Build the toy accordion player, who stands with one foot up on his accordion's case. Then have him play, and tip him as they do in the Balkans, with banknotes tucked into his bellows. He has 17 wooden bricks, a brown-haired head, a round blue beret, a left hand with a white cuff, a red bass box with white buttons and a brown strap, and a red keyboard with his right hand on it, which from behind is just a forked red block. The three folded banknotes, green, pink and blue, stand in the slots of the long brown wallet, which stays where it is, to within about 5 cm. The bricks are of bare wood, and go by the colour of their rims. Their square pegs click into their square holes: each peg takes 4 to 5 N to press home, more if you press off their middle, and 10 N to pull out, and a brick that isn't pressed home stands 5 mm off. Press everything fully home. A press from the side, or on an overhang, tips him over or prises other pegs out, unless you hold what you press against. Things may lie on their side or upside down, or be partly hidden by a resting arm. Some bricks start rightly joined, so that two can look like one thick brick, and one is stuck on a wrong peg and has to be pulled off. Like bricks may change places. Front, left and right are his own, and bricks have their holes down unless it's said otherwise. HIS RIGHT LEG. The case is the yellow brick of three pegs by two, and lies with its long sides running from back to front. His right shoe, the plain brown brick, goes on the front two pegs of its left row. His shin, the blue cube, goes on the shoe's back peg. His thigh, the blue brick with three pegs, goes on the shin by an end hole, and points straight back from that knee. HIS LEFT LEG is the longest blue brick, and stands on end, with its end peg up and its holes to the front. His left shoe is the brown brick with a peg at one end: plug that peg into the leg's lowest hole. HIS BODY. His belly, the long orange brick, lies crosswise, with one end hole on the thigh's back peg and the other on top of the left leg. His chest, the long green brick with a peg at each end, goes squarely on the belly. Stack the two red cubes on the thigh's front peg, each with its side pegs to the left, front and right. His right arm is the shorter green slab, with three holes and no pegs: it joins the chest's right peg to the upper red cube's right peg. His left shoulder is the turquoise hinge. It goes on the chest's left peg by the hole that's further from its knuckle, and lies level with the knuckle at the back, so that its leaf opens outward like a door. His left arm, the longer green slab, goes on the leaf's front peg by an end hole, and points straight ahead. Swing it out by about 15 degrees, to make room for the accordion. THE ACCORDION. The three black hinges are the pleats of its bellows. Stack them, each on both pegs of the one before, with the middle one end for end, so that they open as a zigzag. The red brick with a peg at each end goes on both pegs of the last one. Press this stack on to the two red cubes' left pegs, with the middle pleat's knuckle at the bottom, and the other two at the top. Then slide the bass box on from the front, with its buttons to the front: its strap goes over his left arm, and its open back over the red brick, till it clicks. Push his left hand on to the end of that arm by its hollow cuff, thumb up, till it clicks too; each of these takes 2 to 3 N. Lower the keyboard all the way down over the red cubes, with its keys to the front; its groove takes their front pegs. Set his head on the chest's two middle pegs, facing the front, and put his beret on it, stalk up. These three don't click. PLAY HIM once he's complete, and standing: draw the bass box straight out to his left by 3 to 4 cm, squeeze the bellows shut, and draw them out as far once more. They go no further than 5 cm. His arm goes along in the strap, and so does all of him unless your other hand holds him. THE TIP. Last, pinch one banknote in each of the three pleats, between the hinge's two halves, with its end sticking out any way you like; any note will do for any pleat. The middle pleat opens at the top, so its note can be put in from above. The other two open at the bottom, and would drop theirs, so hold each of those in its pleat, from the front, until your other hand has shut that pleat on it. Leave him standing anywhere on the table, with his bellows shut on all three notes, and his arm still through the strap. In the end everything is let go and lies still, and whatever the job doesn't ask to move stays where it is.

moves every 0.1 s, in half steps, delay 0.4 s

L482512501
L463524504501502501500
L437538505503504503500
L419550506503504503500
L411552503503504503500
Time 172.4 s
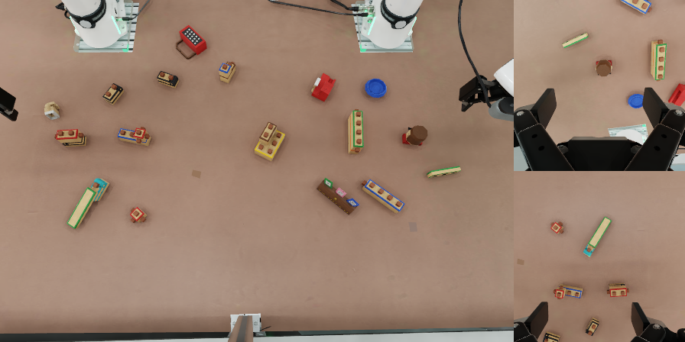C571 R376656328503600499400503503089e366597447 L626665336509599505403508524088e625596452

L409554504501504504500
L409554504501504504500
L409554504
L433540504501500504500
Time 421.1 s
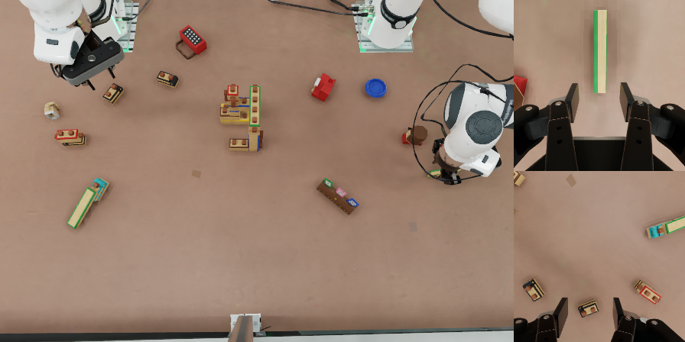C571 R408684368495600500419496441052e358595473 L646750333525597506517501401046e626611421

R473500500499520496500 L499506490
R477500502499516496500 L500508492
R479500503499516496500 L499508493
R477500502499516496500 L502506496
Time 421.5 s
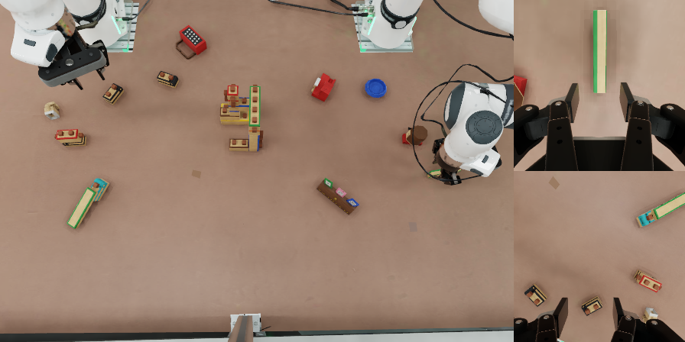C571 R403684367497600501412498453052e358595474 L646750333525597505517501401046e626611421

R476502503499518496500 L502504496
R477502502499516496500
R483502502499512496500
R488502505497508497500
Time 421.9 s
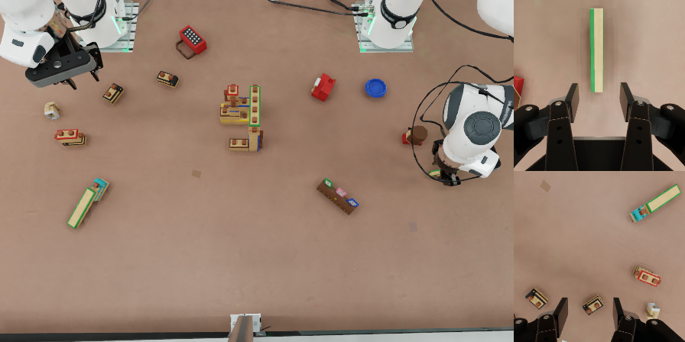C571 R400683367498600502409499460052e357595475 L645751332525597505516501401046e625611421

R493504504497506497500
R494504505
R494504505
R496504504
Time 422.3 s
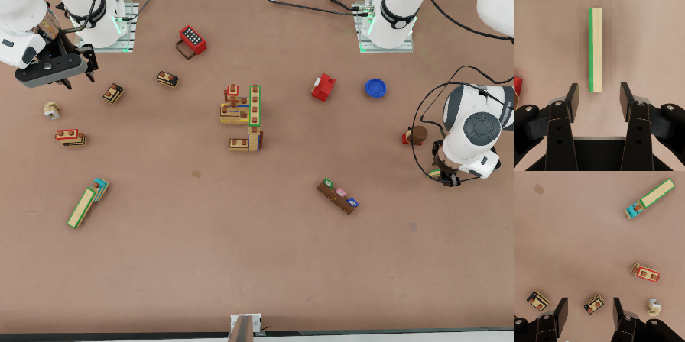C571 R398683366499600502407499464052e357595476 L646751331525597505516501401046e625612420

R496504504
R496504504
R496504504
R496504504
R496504501
R497502500
hold
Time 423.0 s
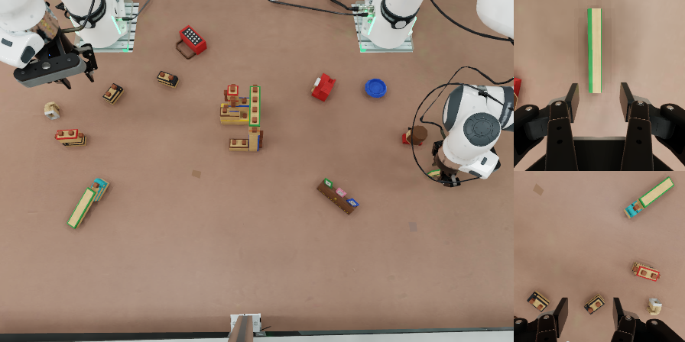C571 R398683367499600502406499465052e357595476 L646751331525597505516501401046e625612420

R503502494
R505502493
R505502493
R505502493
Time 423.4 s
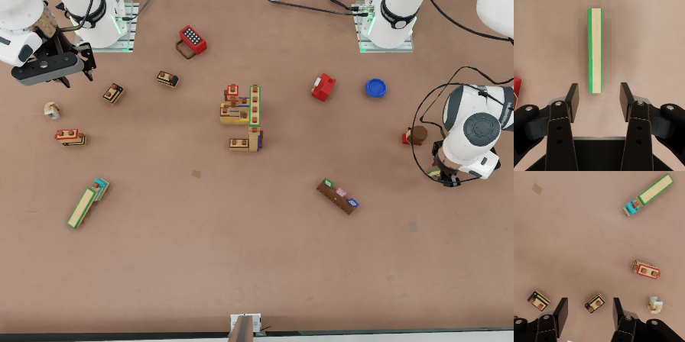C571 R397683368499600502406500466052e356595477 L646751331525597505516501401046e625612420

R505502493
R503502494
R503502497
hold
hold
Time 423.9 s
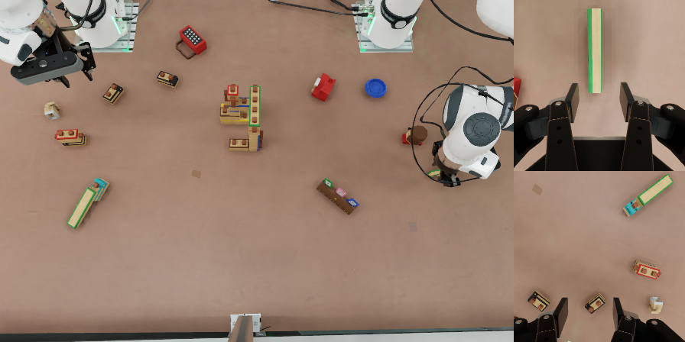C571 R397683367500600501406500466052e356595477 L646751331525597505516501401046e625612420

hold
hold
hold
hold
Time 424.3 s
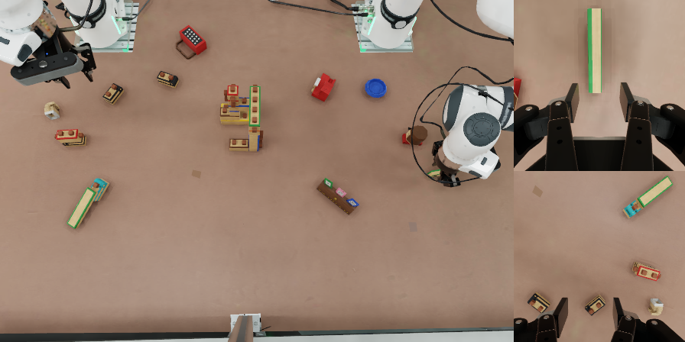C571 R397683367500600501406500466052e356595477 L646751331525597505516501401046e625612420

hold
L504518502
L508532503
L508536503
L510542505
L507538505
L507532505
